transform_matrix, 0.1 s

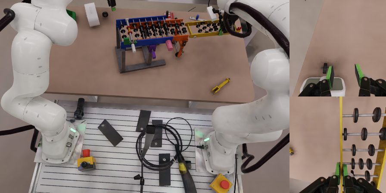R 501 -379 150, -3 9 -100, 96 27 0, 5. L 677 207 110, -9 -15 -99, -86 -49 15, 46. Camera -258 -27 1010, 40 1 -92, 6 -100 1
right matrix: -0.265 0.964 -0.027 0.501 0.959 0.267 0.092 -0.379 0.096 -0.002 -0.995 0.150; gripper: 0.005
left matrix: 0.506 -0.858 -0.089 0.677 -0.858 -0.491 -0.147 0.207 0.083 0.151 -0.985 0.110; gripper: 0.046

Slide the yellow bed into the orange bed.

right gripper: 0.000
left matrix: 0.342 -0.939 -0.027 0.696 -0.939 -0.340 -0.047 0.245 0.035 0.041 -0.999 0.087
